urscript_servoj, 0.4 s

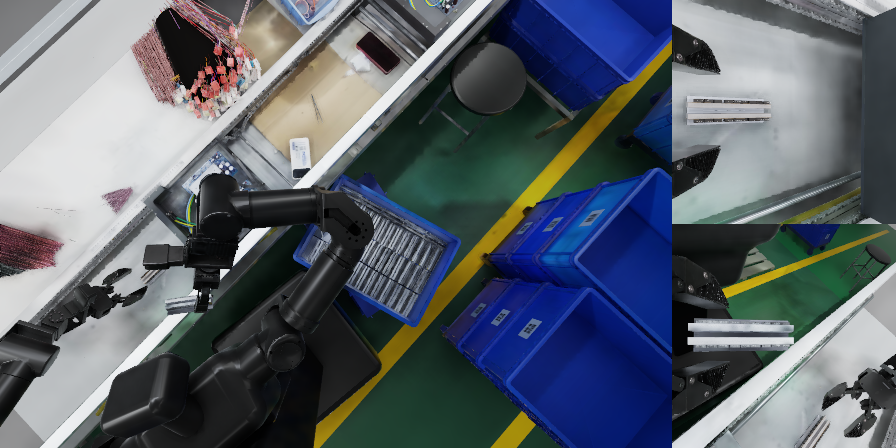R joints 58 -106 -90 -128 -151 75 -6, 204 -95 945, -19 66 -73, 77 -36 -53, 28. L joints 60 128 36 -111 68 9 -28, 420 116 701, 6 -63 -77, -99 -10 0, 41. Camera 70 -437 1828, 7 -6 -100, -63 -77 0
servoj([1.0176, -1.8551, -1.5734, -2.2274, -2.6286, 1.3108, -0.1030]) # right
rq_move(167) # right
servoj([1.0391, 2.2264, 0.6357, -1.9321, 1.1856, 0.1550, -0.4915]) # left
rq_move(128) # left

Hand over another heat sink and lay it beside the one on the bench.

servoj([1.0205, -1.8547, -1.5749, -2.2276, -2.6249, 1.3068, -0.1031]) # right
rq_move(255) # right
servoj([1.0250, 2.2588, 0.6554, -1.9132, 1.2064, 0.1687, -0.5441]) # left
rq_move(125) # left
